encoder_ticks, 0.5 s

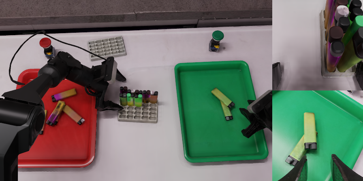R joints -36 95 -31 -98 -42 35, 309 -342 67, 64 34 -69, 58 -80 14, 30. L joints -15 135 -92 -58 62 115, 398 27 21, -12 -71 -70, -99 13 4, 99. Camera -2 0 871, 43 -2 -90, -6 -100 0
1633,3124,1692,935,1575,2447,30,1872,3584,1003,1393,2755,3356,99

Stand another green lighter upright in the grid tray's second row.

1605,3203,1665,944,1471,2513,29,1871,3588,998,1409,2760,3351,100
